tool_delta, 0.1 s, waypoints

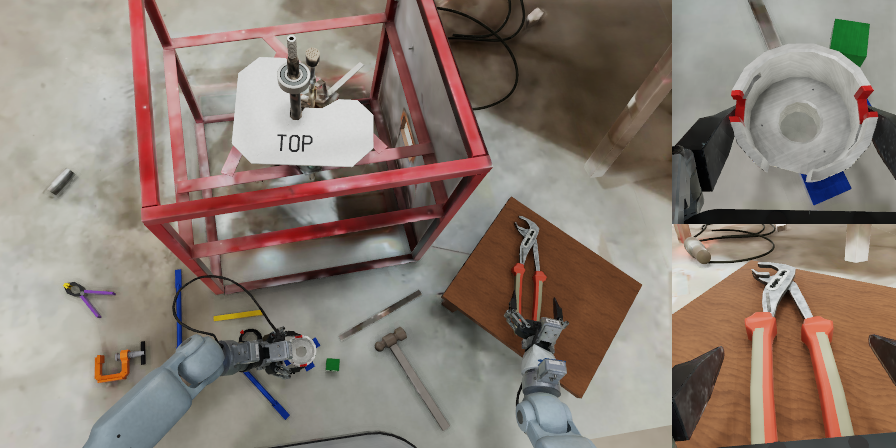R 535 1093 208, 22 33 92, 97 -9 -20, 94. L -31 1216 82, 69 71 11, 16 0 -99, 76. Camera 1297, 4 94 33, 100 -5 0

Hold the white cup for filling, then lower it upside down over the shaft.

R504496499500500500507 L505502495499501500459
